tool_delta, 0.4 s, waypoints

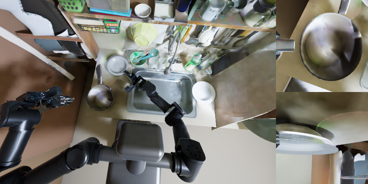R -96 873 414, -69 26 68, -19 -97 18, 4. L -444 691 119, 35 93 13, 34 0 -94, 18. Camera 925, 2 97 25, 100 -2 0

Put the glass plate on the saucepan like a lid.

R534573453499504499496 L500500500500500500482
